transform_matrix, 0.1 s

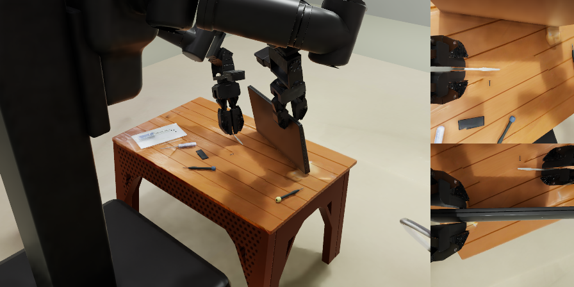R 441 -220 168, 36 8 -93, 87 -38 31, 25. L 435 -1 54, -16 -38 -91, -92 40 0, 7. Camera -545 -827 800, 62 58 -53, 68 -74 0
right matrix: 0.327 0.875 0.358 0.441 0.923 -0.376 0.076 -0.220 0.201 0.306 -0.931 0.168; gripper: 0.025
left matrix: -0.361 -0.918 -0.164 0.435 -0.837 0.397 -0.378 -0.001 0.412 0.001 -0.911 0.054; gripper: 0.007

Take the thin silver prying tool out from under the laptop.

right matrix: 0.327 0.875 0.358 0.442 0.923 -0.376 0.076 -0.220 0.201 0.306 -0.930 0.169; gripper: 0.018
left matrix: -0.226 -0.969 -0.103 0.446 -0.884 0.248 -0.397 0.034 0.410 0.001 -0.912 0.052; gripper: 0.000
